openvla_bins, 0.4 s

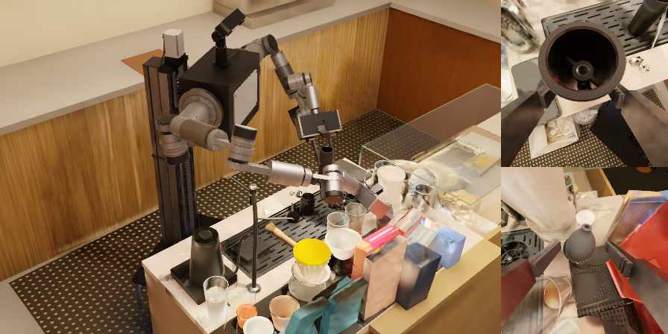R 417 135 1814, 62 40 68, 47 50 -73, 62. L 275 -25 2117, 21 98 0, -94 20 -28, 52. Base. Camera 1252, 0 -83 -56

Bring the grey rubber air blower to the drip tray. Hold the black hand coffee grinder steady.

135 132 136 128 128 128 172 128 128 128 128 128 128 30 128 128 128
